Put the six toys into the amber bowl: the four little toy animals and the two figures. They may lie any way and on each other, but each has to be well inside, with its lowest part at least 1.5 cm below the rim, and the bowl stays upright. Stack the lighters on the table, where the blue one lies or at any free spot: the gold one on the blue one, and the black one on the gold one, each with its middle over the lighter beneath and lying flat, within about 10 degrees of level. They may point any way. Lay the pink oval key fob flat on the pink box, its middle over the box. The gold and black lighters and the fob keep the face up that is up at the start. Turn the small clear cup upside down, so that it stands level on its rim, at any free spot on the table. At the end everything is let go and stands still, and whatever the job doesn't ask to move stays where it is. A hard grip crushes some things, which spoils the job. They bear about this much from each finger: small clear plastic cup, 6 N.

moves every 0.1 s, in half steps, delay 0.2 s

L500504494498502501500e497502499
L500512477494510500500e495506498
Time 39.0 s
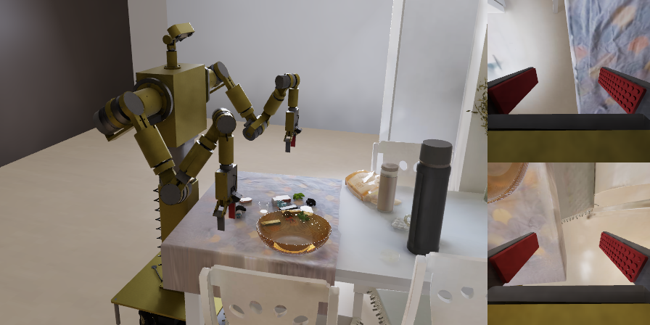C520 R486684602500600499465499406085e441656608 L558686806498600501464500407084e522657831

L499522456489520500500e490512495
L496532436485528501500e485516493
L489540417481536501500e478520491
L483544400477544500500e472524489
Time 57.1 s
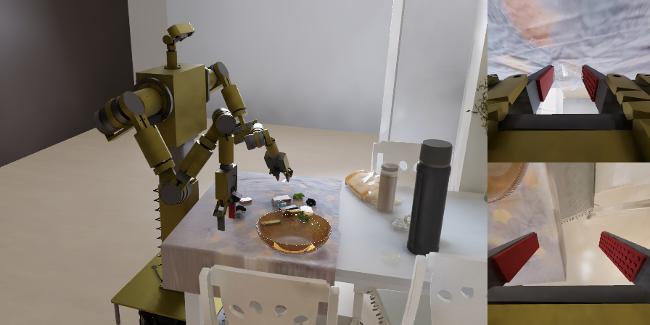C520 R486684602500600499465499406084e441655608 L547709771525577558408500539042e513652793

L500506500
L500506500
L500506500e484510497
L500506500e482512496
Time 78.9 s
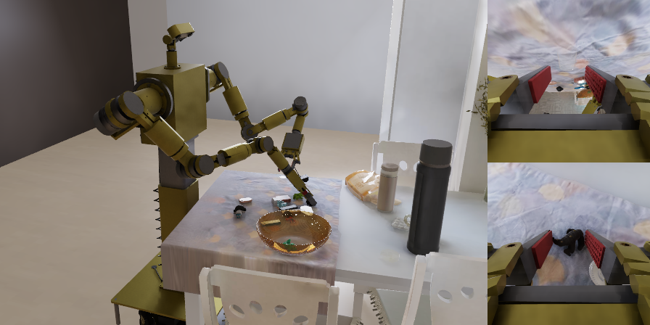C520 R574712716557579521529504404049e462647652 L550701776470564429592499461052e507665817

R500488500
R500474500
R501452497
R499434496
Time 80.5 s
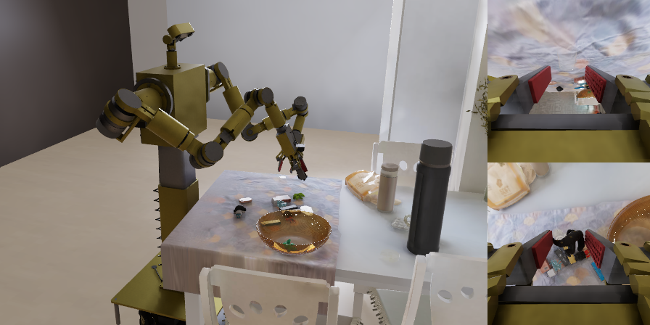C520 R559666684543590504474516405049e472631641 L550701776470564429592499461052e507665817

hold
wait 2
R502512487501506504490e499500496
R510540452507524508490e497502480
R517572407514546514490e492506460
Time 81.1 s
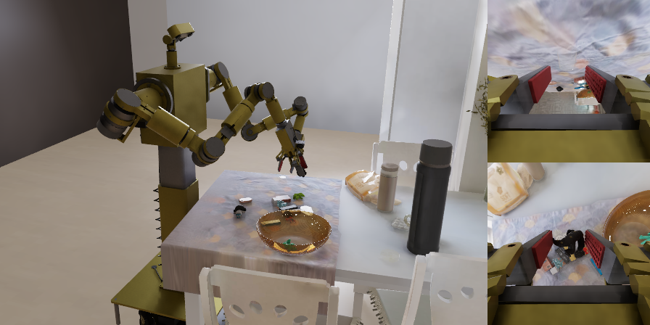C520 R559666681542591502471516406049e473627638 L550701776470564429592499461052e507665817

R514596369518562519490e488508449
R504604347520572520490e485508442
R493604341519576518490e483508440
R486594352516570515490e482504445
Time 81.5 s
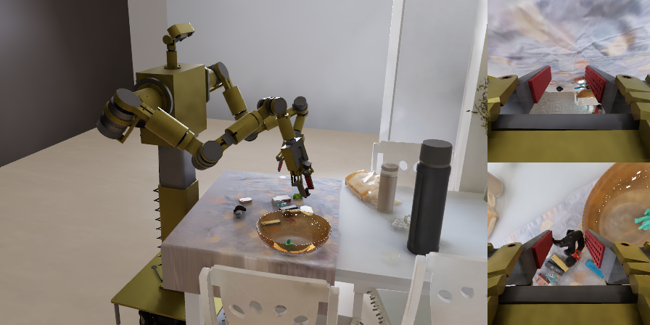C520 R561685655530595499431521431049e471628629 L550701776470564429592499461052e507665817

R482574381511556513490e486502456
R486542426506534506490e491500476
R493514470503512501490e496502489
R500502494
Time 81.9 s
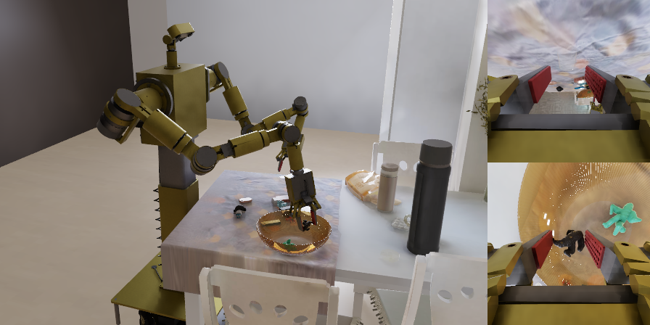C520 R558700630521598497407518467049e468629620 L550701776470564429592499461052e507665817

hold
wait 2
R499510503
R498520507
R499524504
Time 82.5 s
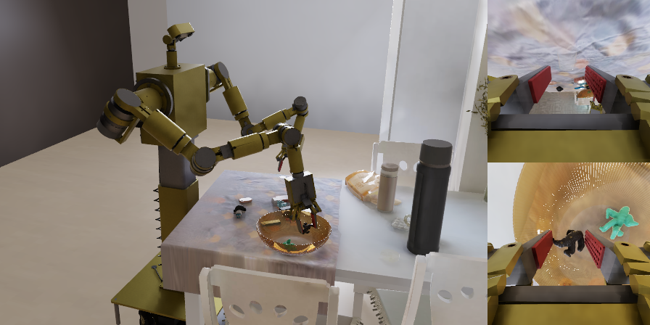C520 R558701630521598498407519468049e467630619 L550701776470564429592499461052e507665817

R501524502
R500516500
R500510500
R500506500500500500514
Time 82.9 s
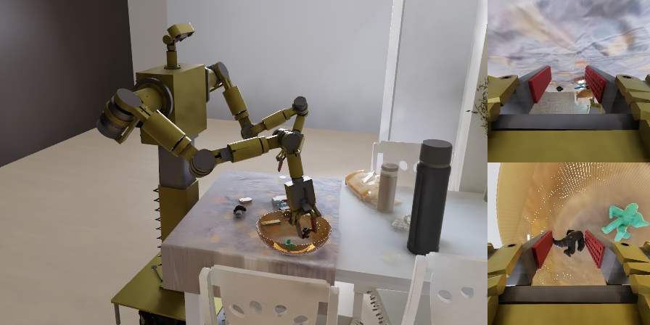C520 R558706630521598498407519469049e467632620 L550701776470564429592499461052e507665817

R498502501500500500514
R500500500500500500513e502492493
R500500500500500500507e502490495
hold
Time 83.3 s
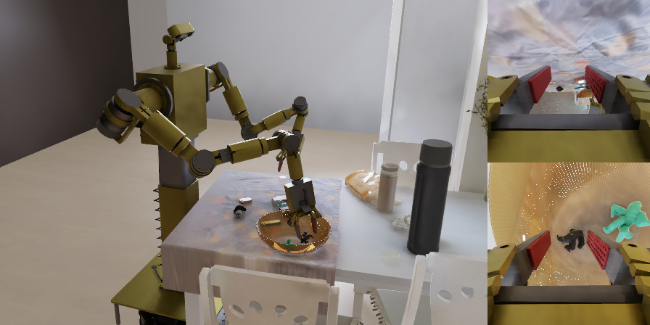C520 R558707632520598498407519468061e466632620 L550701776470564429592499461052e507665817

hold
hold
R498488501
R496476499
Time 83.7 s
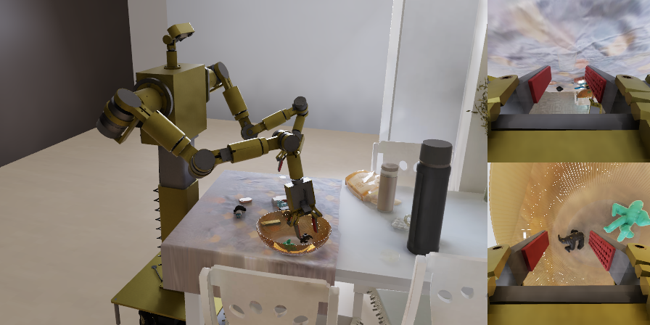C520 R559707630521598498407519469061e467631619 L550701776470564429592499461052e507665817

R495452504503502503500
R493432509506506506500
R493418528506506504500
R494414547506506504500
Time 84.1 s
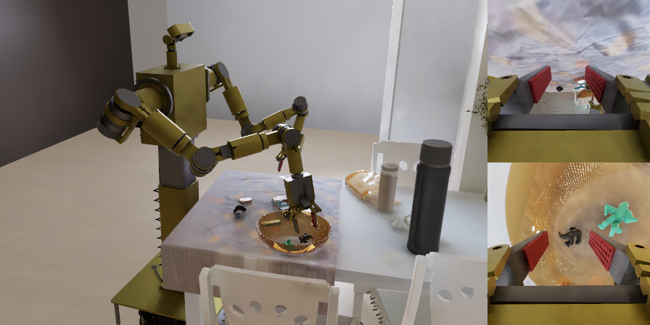C520 R557698631518598499406517471061e468627619 L550701776470564429592499461052e507665817

R492414554505504502500
R490414555505504502500
R490414555505504502500e517444511
R490414555503502501500e517440511
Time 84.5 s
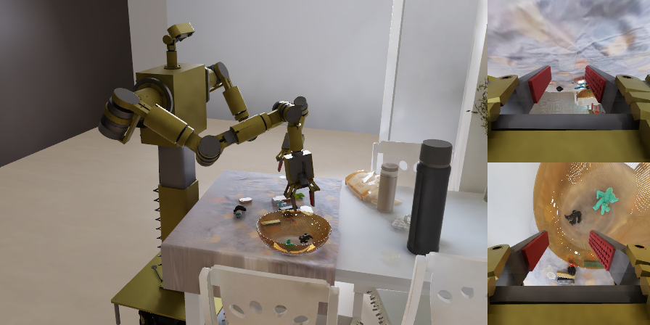C520 R554679642515599503404515476061e472618622 L550701776470564429592499461052e507665817

R490426544503502501500
R493436539503502501500
R497466522
R500492506
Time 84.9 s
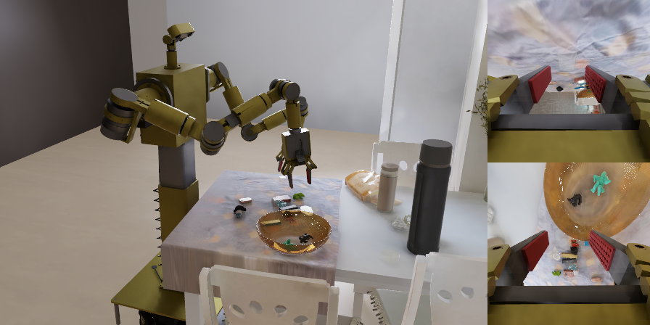C520 R552663652513599505403514478061e475609625 L550701776470564429592499461052e507665817

hold
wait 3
R500526513501502502500e499512504
R498590548501504504500e498548518
R485656588504506505500e490588531
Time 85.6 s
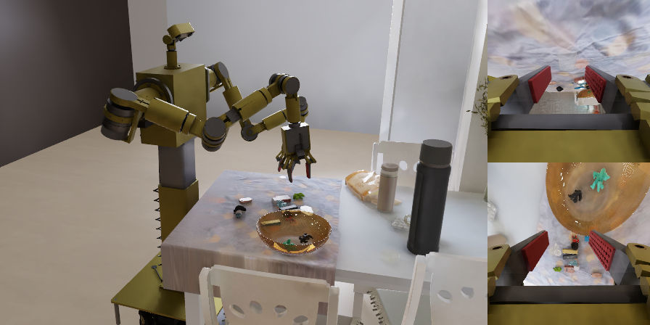C520 R552664654513599505403514479061e475611628 L550701776470564429592499461052e507665817

R467686619506504506500e480608539
R454668619506502506500e476596541
R460608583506500504500e482562528
R480542533e491524510
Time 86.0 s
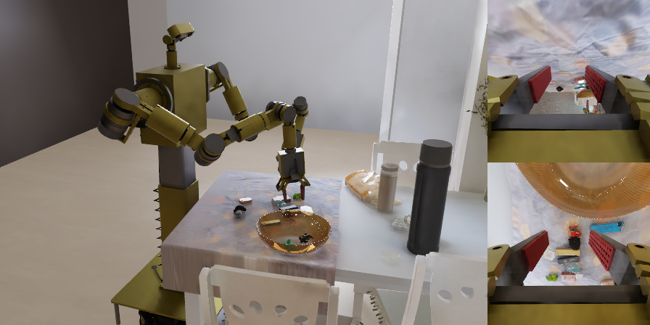C520 R547699676510599509402511484061e473624633 L550701776470564429592499461052e507665817

R496508506
hold
hold
hold
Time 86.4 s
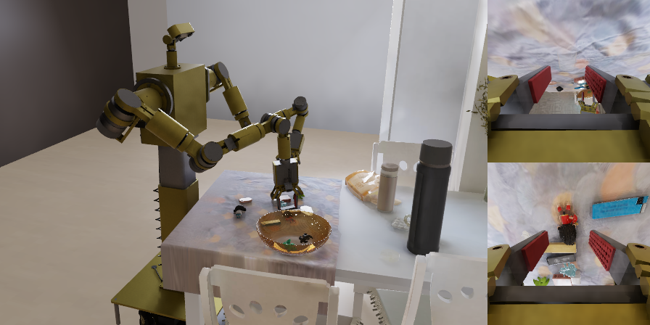C520 R545704680509599510402511484061e471631636 L550701776470564429592499461052e507665817

hold
R503508501
R508518504
R506524504
R501526504
R500528500
R501526502
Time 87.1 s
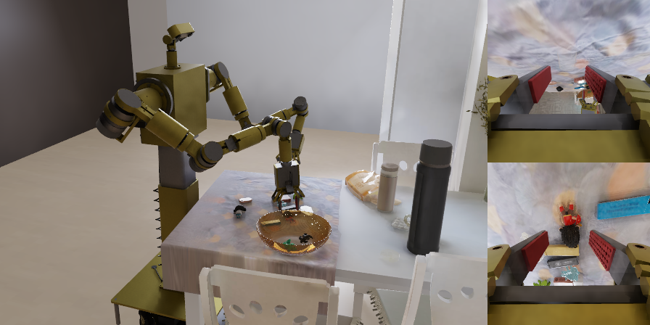C520 R546708681510599510402511484061e471631637 L550701776470564429592499461052e507665817

R499518503500500500483
R498512501500500500483
R500506500500500500460
R500500500500500500460
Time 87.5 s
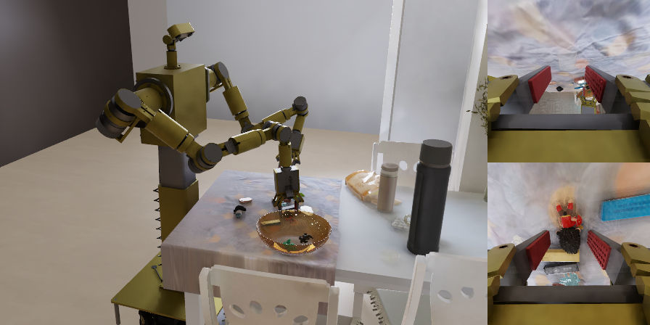C520 R546712681510599510402511484040e471632638 L550701776470564429592499461052e507665817

R500500500498500501469
R500502500500500500471
R500500500500500500471
R499500498500500500471
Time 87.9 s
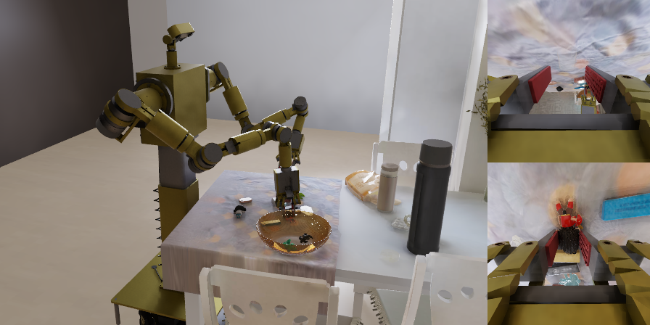C520 R546712682510599510402511484030e471632638 L550701776470564429592499461052e507665817

R500488500
R501476502
R500454500503512501490
R500436500505524502490
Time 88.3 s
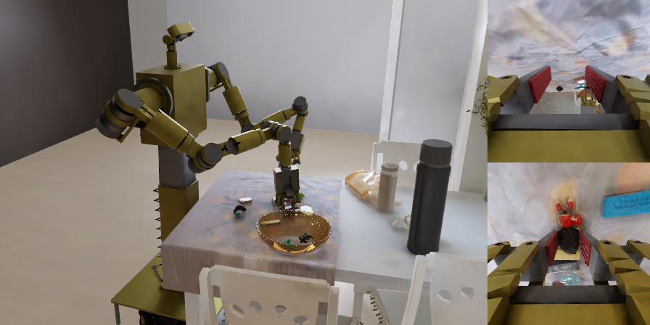C520 R546710682510599510402511483030e471631638 L550701776470564429592499461052e507665817

R502422493507524502490
R499412485505520502490
R493414464504518501490
R488420449504518501490e500472441
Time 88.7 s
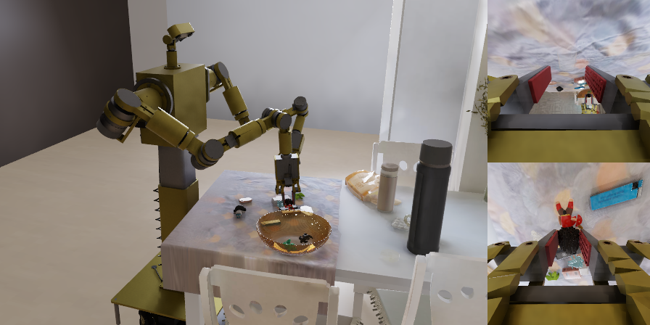C520 R545694681509599512400509501030e472627634 L550701776470564429592499461052e507665817

R487426441504516501490e498466435
R487426436502514499490
R490436448502512499490
R490446455502512499490
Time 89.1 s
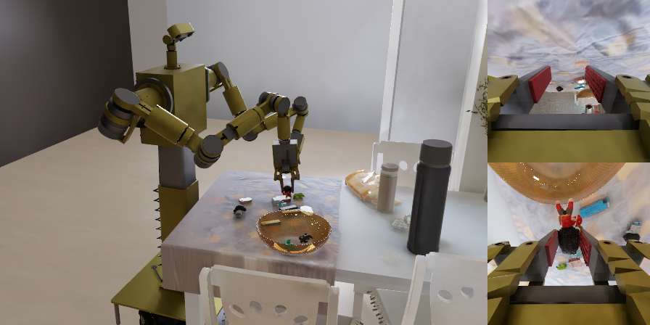C520 R542677669510598514401508514030e472621625 L550701776470564429592499461052e507665817

R495472474502506499490
R500494494e500490487
Re500492494
hold
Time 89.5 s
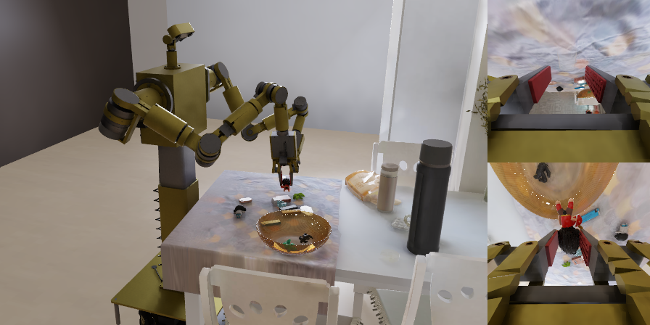C520 R540670664511598515402508518030e472618620 L550701776470564429592499461052e507665817

hold
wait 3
R499538473503512503490e485530482
R484624408510540505490e442596440
R457686358511558507490e398636414
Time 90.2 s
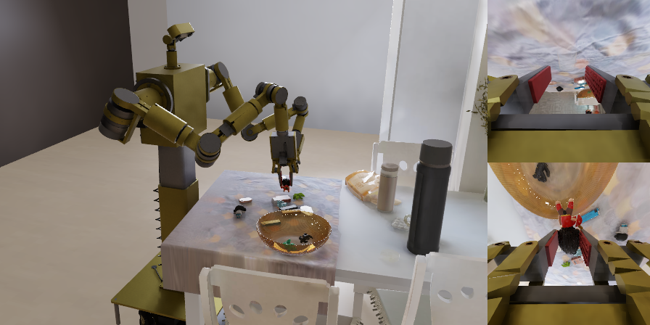C520 R541673661511598515403508522030e468623616 L550701776470564429592499461052e507665817

R447654379505544509490e408604435
R469568445500518506490e457542475
R493512492
hold
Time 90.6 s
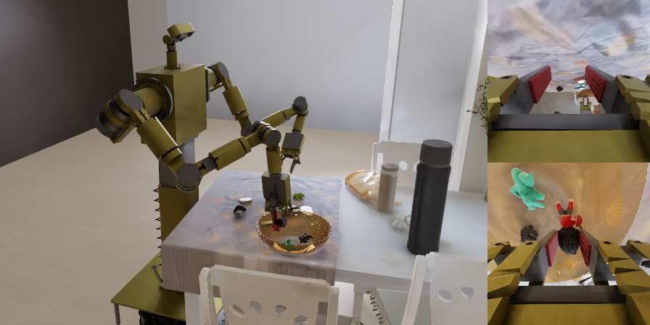C520 R533702638511598516414502551030e455640606 L550701776470564429592499461052e507665817

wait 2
R500510506
R502520512
R501516508
R499510503
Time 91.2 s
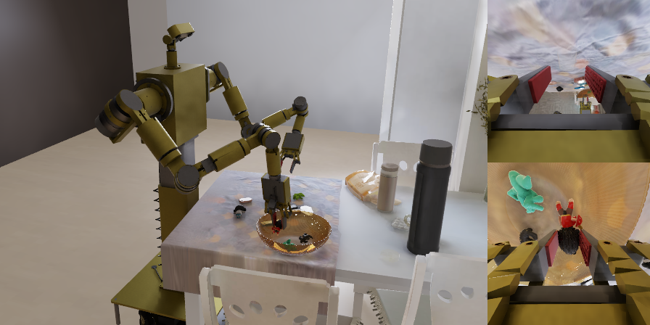C520 R534703640512598516414502551030e455641606 L550701776470564429592499461052e507665817

R500508500
R500508500
R500506500500500500514
R498502501500500500514
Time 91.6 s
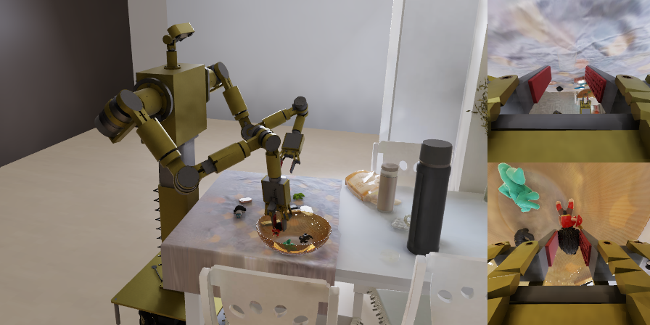C520 R534705640512598516414502551030e454642607 L550701776470564429592499461052e507665817

R498500501500500500513
R500500500500500500506
hold
hold
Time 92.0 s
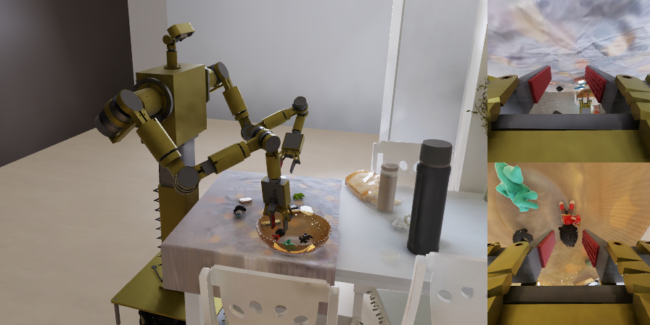C520 R534705640512598516414502551042e454642607 L550701776470564429592499461052e507665817

hold
R499488498
R499474496
R499448496499488498529
R497428497497478499529
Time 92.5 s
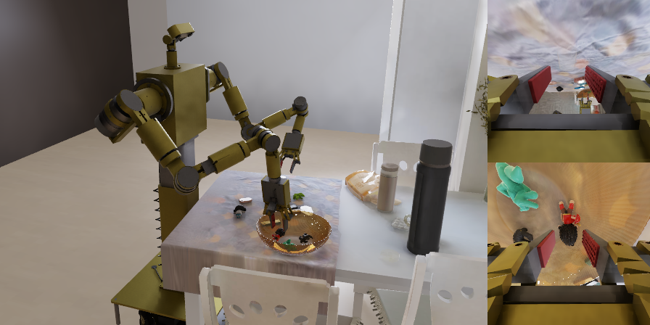C520 R533703640512598516414502551042e455640606 L550701776470564429592499461052e507665817

R484420521496478499521
R470416545496480499505
R467430550498482501500
R472444546499482498500
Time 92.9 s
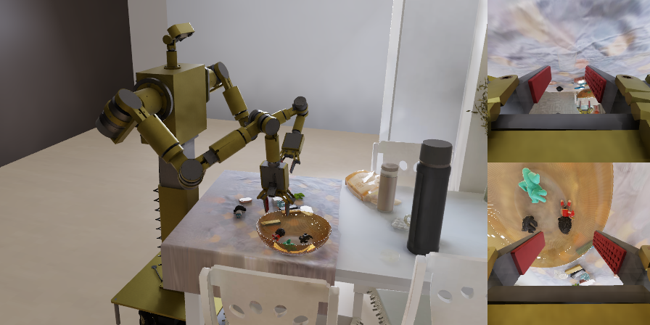C520 R529686644509598516407503536071e459634606 L550701776470564429592499461052e507665817

R485470524499490498500
R498494505
hold
hold
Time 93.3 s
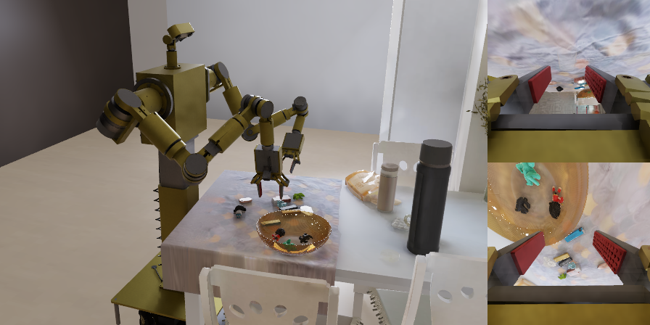C520 R526679650508598516404503529071e461633609 L550701776470564429592499461052e507665817

hold
R484524521496496501500e499516515
R445576576489484506500e493562550
R399614639489472506500e478604591
R370606681496468501500e460620612
R373570678504472499500e452600609
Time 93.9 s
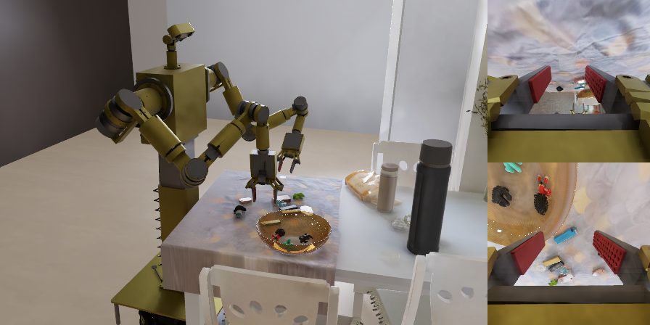C520 R514693665504599510402503518071e459642617 L550701776470564429592499461052e507665817

R413532623508480499500e465560574
R463510550504492501500e483524530
R493502509
hold
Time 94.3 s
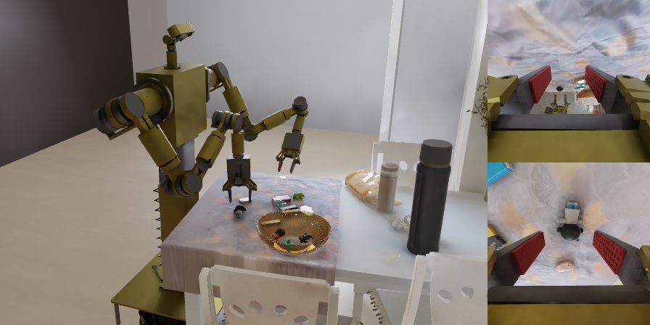C520 R496703692504599513400503504071e452658633 L550701776470564429592499461052e507665817

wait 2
R503510497
R506522494
R503522497
R499520498e481518513
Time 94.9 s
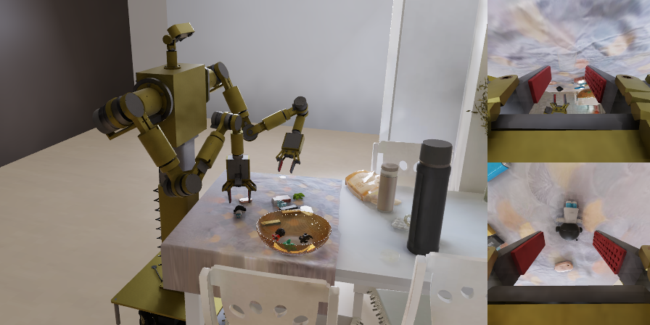C520 R497705691504599513400503504071e451659634 L550701776470564429592499461052e507665817

R498520501e479522518
R498522505
R499522503
R501520502
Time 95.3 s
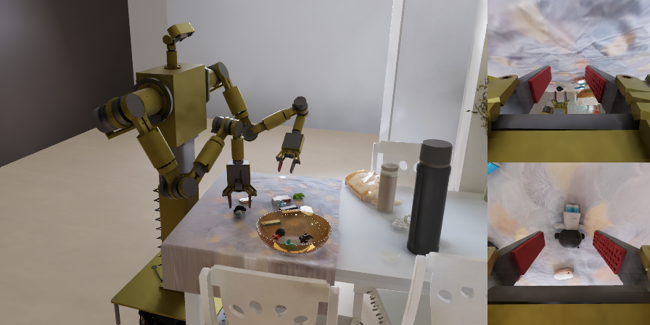C520 R497709691504599512400503504071e448662635 L550701776470564429592499461052e507665817

R501516502500500500487
R500512500500500500487e485514516
R499506498500500500460e487512517
R497500503501500502460
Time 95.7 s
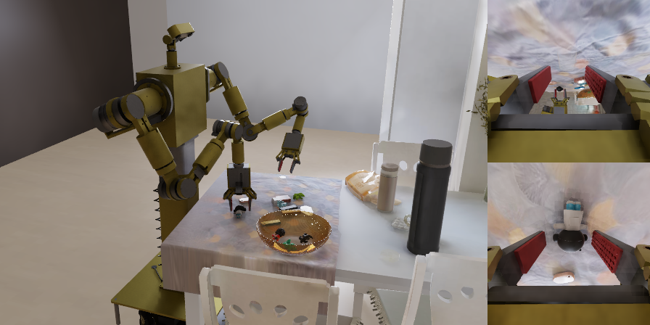C520 R497713691504599512400504504056e447663635 L550701776470564429592499461052e507665817

R498500501500500500460
R500500500500500500460
R500500500500500500460
R501486502
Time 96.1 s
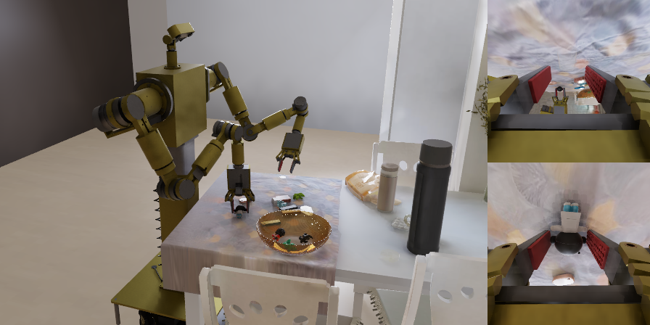C520 R497713691504599513400503504054e446664637 L550701776470564429592499461052e507665817

R500474500
R511454490505512496490
R522436477510526492490
R537428461512528491490
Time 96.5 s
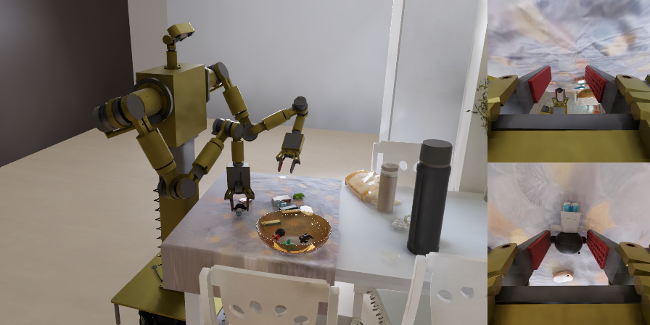C520 R497708690505599514400504508054e447663637 L550701776470564429592499461052e507665817

R547426447512528491490
R551424441511528490490
R553426440509528490490
R545436449510528492490e519472463
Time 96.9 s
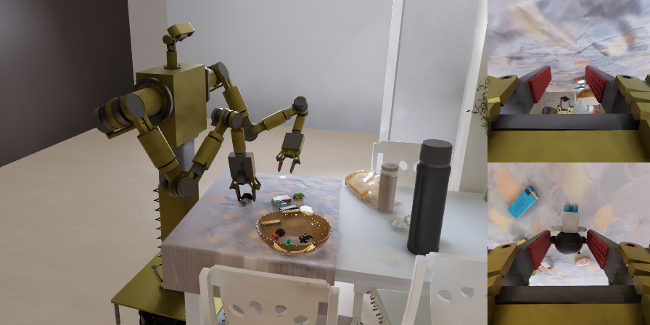C520 R506691680516597520405509530054e449660634 L550701776470564429592499461052e507665817

R540444458512528491490e511478460
R522470473504516494490
R504494494
hold
